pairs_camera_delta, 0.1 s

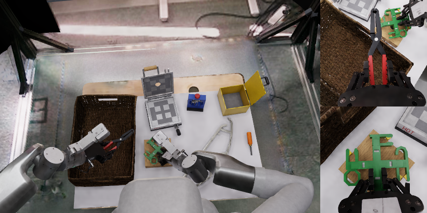R 6 189 1184, -45 -8 89, 70 -66 29, 14. L -185 149 1029, 52 -6 85, 62 71 -33, 30. Camera 1238, -2 -41 -91

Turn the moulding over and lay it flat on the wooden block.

R: position x=+0 y=+5 z=+10 rotation rx=+0.0 ry=+0.0 rz=-0.1 grip=-14 | L: rotation rx=+0.1 ry=+0.0 rz=+0.1 grip=-10
